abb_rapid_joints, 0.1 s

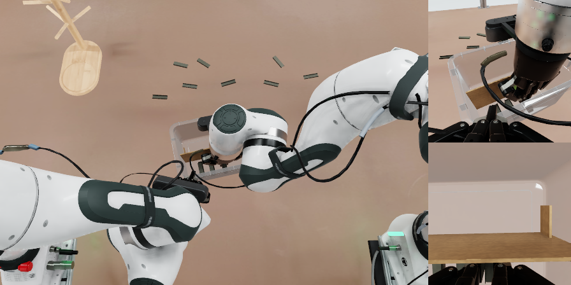R joints 50 30 15 -122 -21 153 70, 232 2 25, 5 1 -100, 21 -98 0, 16. L joints -111 5 20 -149 81 130 -146, 158 88 132, 77 -19 -61, -24 -97 0, 1. Camera -93 20 1037, 36 1 -93, -1 -100 -1
T_ROB_R: MoveAbsJ [50.2,30.1,15.0,-122.2,-20.8,152.7,70.2], vmax, fine, tool0;
T_ROB_R: g_MoveTo 15.5;
T_ROB_L: MoveAbsJ [-110.8,4.9,20.1,-149.1,80.6,129.9,-145.7], vmax, fine, tool0;
T_ROB_L: g_MoveTo 0.6;

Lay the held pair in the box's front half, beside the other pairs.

T_ROB_R: g_MoveTo 30.0;
T_ROB_L: MoveAbsJ [-110.6,5.5,20.1,-149.2,80.6,130.6,-146.1], vmax, fine, tool0;
T_ROB_L: g_MoveTo 0.4;
